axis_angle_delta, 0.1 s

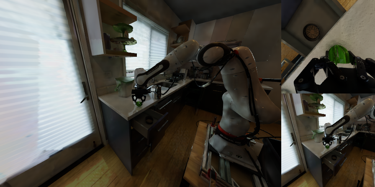R 647 147 29, 0 0 -100, 75 66 0, 57. Camera 159 659 413, 63 -69 -36, -74 -68 1

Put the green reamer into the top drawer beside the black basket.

position: 0.0 0.0 0.8; gripper: 1.7
